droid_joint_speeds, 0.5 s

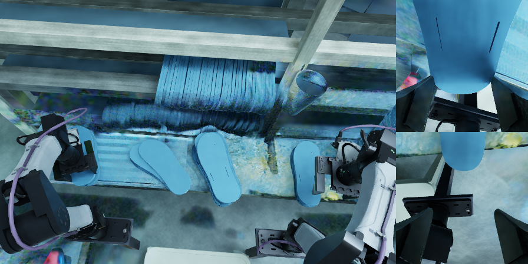R joints -33 64 59 -77 -5 -27, 134 -396 161, 17 -1 -99, -9 -100 -1, 86. L joints 27 75 42 -48 -2 2, 169 402 56, 12 10 -99, 43 -90 -4, 77. Camera -93 1 858, 50 1 -87, 7 -100 3

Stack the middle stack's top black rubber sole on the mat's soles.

[0.00, 0.00, 0.00, 0.00, 0.00, 0.00, 0.00, 0.00, -0.01, -0.01, 0.01, 0.01, 0.01, 0.59]
